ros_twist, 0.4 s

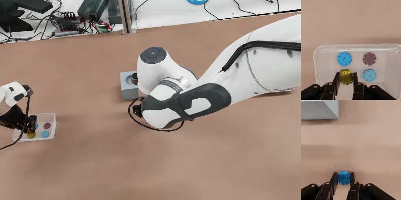R 444 -54 34, -2 6 -100, 3 -100 -6, 28. L 454 422 38, -2 -1 -100, -8 -100 1, 28. Camera 57 -42 799, 52 -2 -85, -11 -99 -4

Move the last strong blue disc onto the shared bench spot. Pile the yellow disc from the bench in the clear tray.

right_twist: {linear: {x: -0.001, y: -0.001, z: -0.009}, angular: {x: -0.01, y: 0.00, z: -0.01}}
right_gripper: {position: 0.028}
left_twist: {linear: {x: 0.000, y: 0.001, z: -0.011}, angular: {x: 0.00, y: 0.00, z: 0.00}}
left_gripper: {position: 0.008}
